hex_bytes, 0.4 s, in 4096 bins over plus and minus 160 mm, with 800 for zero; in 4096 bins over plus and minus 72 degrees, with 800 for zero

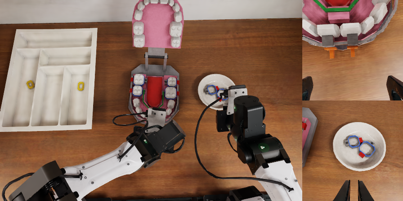R 244 731 263, 1 71 70, 99 -8 7, 10. L 21 823 204, 9 87 48, 99 -3 -11, 82. Camera 906, 1 93 36, 100 -1 0

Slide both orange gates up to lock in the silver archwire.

8028047FF800800800E718538169BC8077FA8161E1
